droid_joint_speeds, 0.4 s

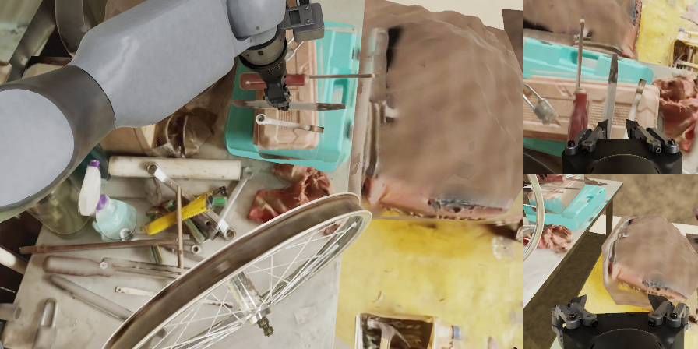R joints -117 71 72 135 23 -33 -37, 297 -343 133, 77 19 -61, 26 -97 3, 90. L joints 138 85 -79 -45 -67 34 52, 684 6 172, 15 -19 -97, -97 -22 -10, 26. Camera 211 -10 911, 40 5 -91, 12 -99 0

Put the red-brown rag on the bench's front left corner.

[0.00, 0.00, 0.00, 0.00, 0.00, 0.00, 0.00, 0.00, -0.22, -0.08, 0.20, -0.47, -0.91, 0.31, -0.68, 0.70]
